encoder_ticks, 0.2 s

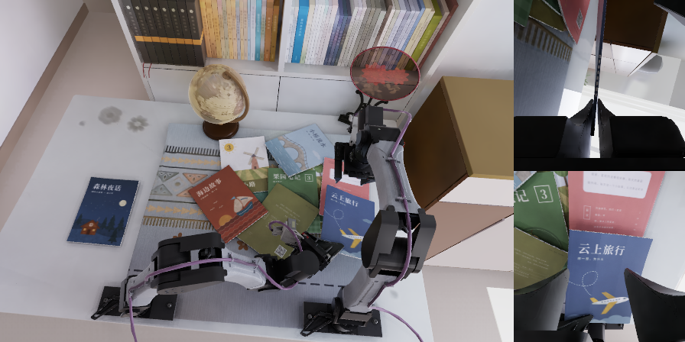R joints -2 103 92 -63 0 -1, 364 -291 156, 27 0 -96, -1 -100 0, 70. L joints -78 123 64 39 -34 -104, 179 -260 97, 70 -65 -29, 24 -16 96, 5. Camera -100 -35 966, 50 2 -87, 7 -100 2
2026,3223,3097,1328,2047,2035,70,1158,3451,2776,2495,1666,870,5

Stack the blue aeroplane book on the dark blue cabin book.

2025,3201,3114,1324,2044,2034,70,1148,3404,2771,2500,1650,871,0
